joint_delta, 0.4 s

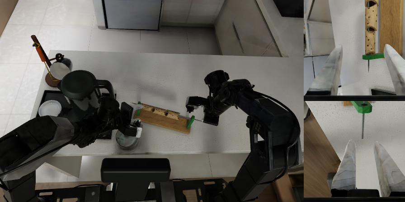R joints 10 108 -78 52 -2 -66, 315 -289 174, 13 -1 -99, 96 -26 13, 24. L joints -46 114 -47 -39 -11 74, 317 -20 186, 47 -74 -48, -57 16 -81, 55. Camera -5 -3 871, 48 -9 -87, -2 -100 9

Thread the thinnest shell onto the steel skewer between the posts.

R501491476525495503501 L503491502500498500501
